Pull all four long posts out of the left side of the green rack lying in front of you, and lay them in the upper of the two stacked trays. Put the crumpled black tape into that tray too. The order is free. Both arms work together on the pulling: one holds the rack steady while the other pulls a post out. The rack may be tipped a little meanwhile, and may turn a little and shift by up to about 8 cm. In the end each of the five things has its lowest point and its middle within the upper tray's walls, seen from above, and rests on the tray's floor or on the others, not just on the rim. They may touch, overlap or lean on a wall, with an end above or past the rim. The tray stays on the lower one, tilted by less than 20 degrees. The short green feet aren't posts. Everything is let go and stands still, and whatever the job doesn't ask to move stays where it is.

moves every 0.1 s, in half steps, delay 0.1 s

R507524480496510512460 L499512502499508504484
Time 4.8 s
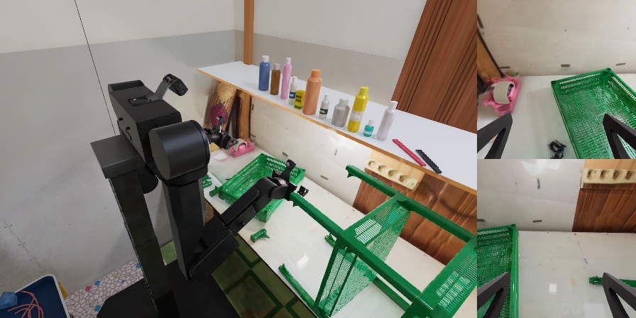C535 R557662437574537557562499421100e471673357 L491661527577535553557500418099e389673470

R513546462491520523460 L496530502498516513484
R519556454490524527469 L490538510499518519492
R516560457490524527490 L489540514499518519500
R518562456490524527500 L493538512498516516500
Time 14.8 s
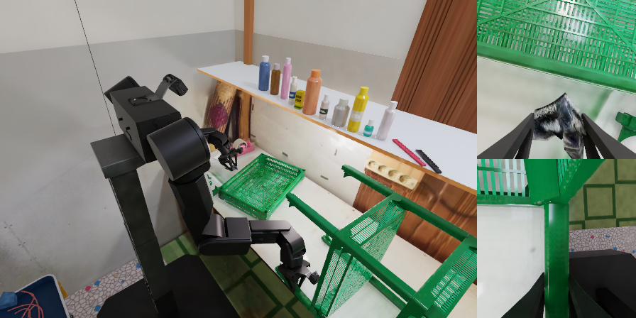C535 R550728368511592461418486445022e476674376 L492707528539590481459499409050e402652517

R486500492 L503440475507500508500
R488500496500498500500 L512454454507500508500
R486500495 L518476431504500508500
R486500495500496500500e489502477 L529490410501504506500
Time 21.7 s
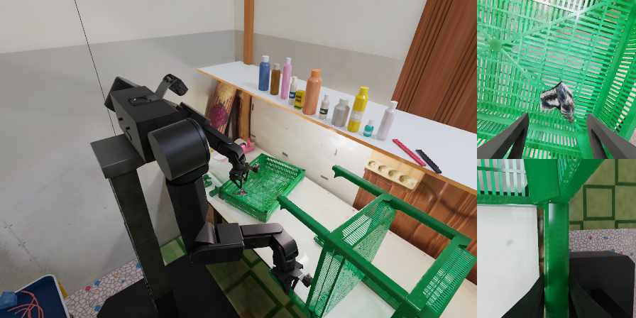C535 R544729366512592462419487442022e471675370 L505703489522597488459498409063e435624532

L506432462487506483500
L508436452485506479500
L507444440484508481500
L505452436484510481500
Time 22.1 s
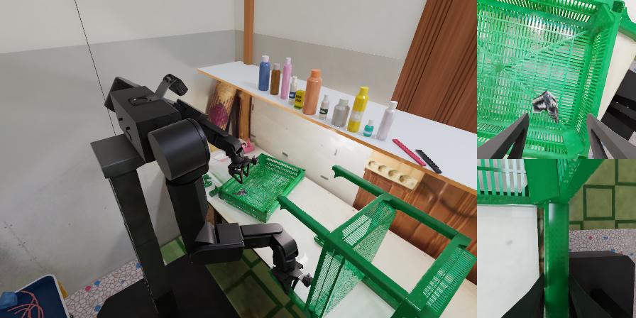C535 R544729366512592462419487442022e471675370 L507691480533592478454495411063e432621534

L503458435484510481500
L502460437483508483500
L499462434483508483500
L501462434486508482500
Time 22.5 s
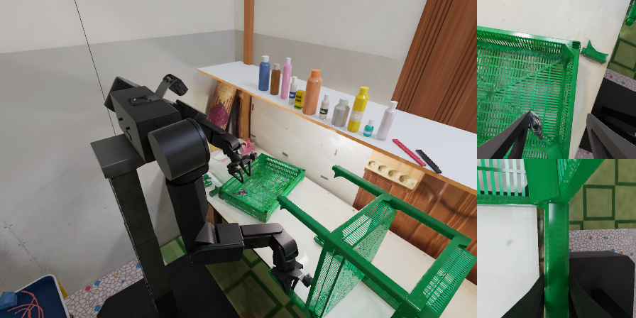C535 R544729366512592462419487442022e471675370 L508682468543583466448492415063e431622534

L504460431486508482500
L503458428484510481500
L507456420483512480500
L506456418483510480500
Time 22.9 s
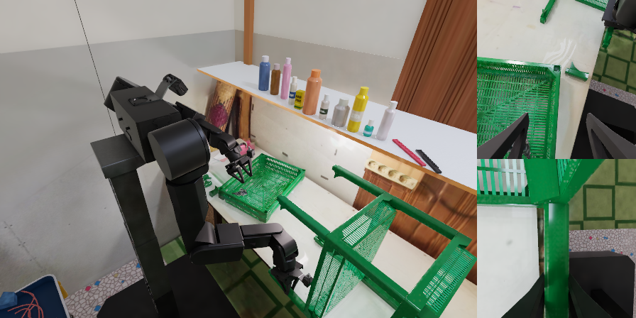C535 R544729366512592462419487442022e471675370 L509674458551574456443491418063e431625533

L507456420483510480500
L504456421481512481500
L506456425484510481500
L507454423484510481500
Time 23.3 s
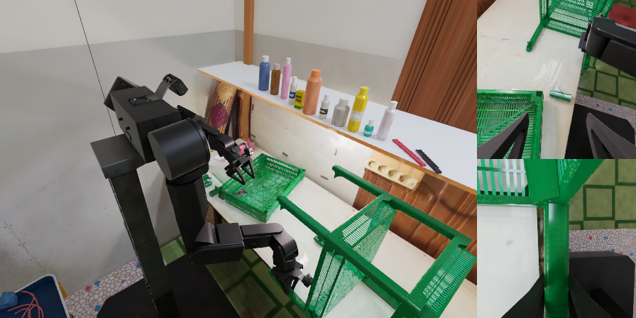C535 R544729366512592462419487442022e471675370 L511665446558562447438491422063e433629530

L505454419483510480500
L507454423483510480500
L503456425483510483500
L505454426484510481500
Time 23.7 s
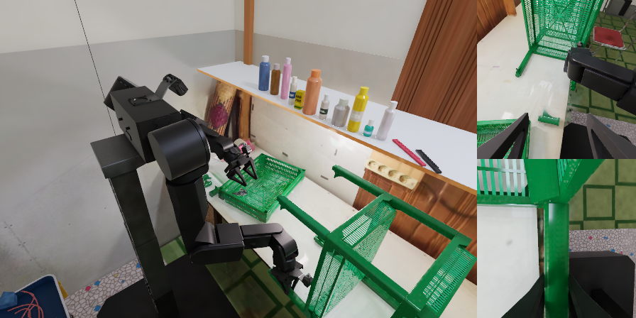C535 R544729366512592462419487442022e471675370 L512657433561548437432491427063e437632525

L504452424483510480500
L506452425483510480500
L506454425483510480500
L506454428483508480500
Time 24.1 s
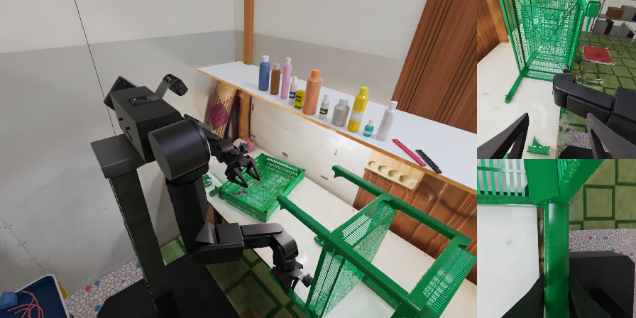C535 R544729366512592462419487442022e471675370 L513647420563532429427494432063e443636520

L511460428483508483500
L518462429483508483500
L531468431486506482500
L536474434486506485500
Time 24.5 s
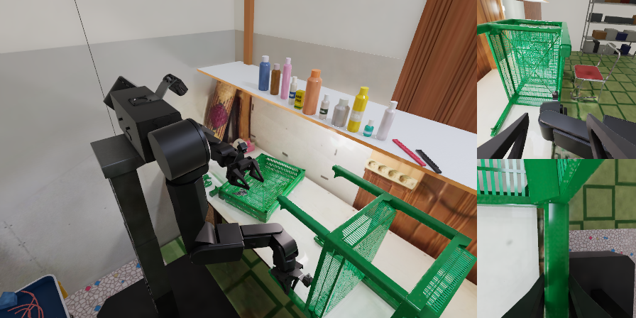C535 R544729366512592462419487442022e471675370 L516639407561515422422497438063e449639512

L542480436486506485500
L546482437488504486500
L551490438492502491500
L549490437493502492500
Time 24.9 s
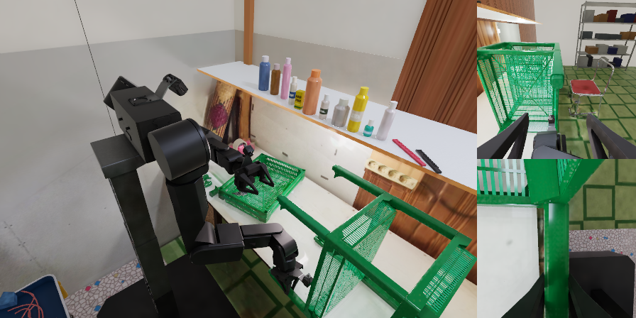C535 R544729366512592462419487442022e471675370 L523634395558502419419499442063e458641502

L547496440498500493500
L541500448
L532502457
L520502473
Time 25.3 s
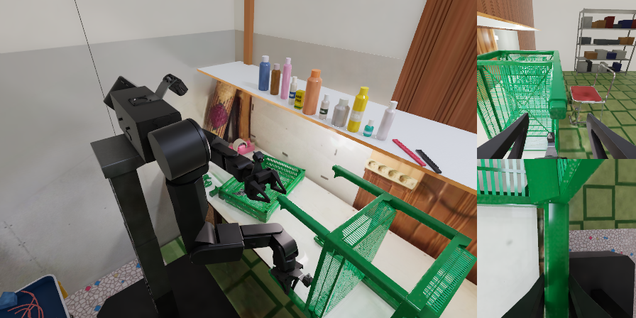C535 R544729366512592462419487442022e471675370 L530633386558499419419500442063e464641493

L517502477
L517500477
L516496472
L513494472
